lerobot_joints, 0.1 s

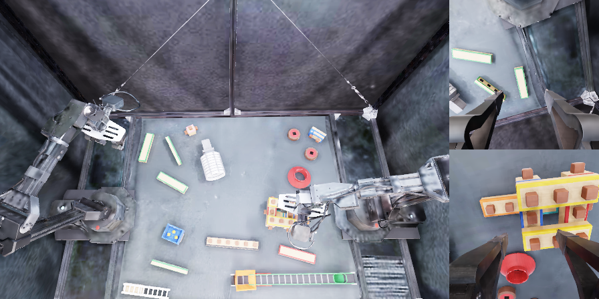R joints 1 -15 40 0 60 -78, -6 -201 106, -1 6 -100, 19 98 5, 55. L joints 69 -29 27 0 91 -2, 189 402 236, 0 0 -100, 34 94 0, 56. Camera -188 18 1056, 40 2 -92, 0 -100 -2
{"right_j1.pos": 0.9, "right_j2.pos": -14.9, "right_j3.pos": 40.3, "right_j4.pos": 0.4, "right_j5.pos": 60.5, "right_j6.pos": -77.7, "right_grip.pos": 93, "left_j1.pos": 69.1, "left_j2.pos": -28.7, "left_j3.pos": 27.1, "left_j4.pos": 0.3, "left_j5.pos": 91.2, "left_j6.pos": -1.6, "left_grip.pos": 95}

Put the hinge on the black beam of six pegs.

{"right_j1.pos": -7.5, "right_j2.pos": -22.7, "right_j3.pos": 44.4, "right_j4.pos": 2.9, "right_j5.pos": 60.6, "right_j6.pos": -76.6, "right_grip.pos": 95, "left_j1.pos": 69.1, "left_j2.pos": -28.7, "left_j3.pos": 27.1, "left_j4.pos": 0.3, "left_j5.pos": 91.2, "left_j6.pos": -1.6, "left_grip.pos": 95}
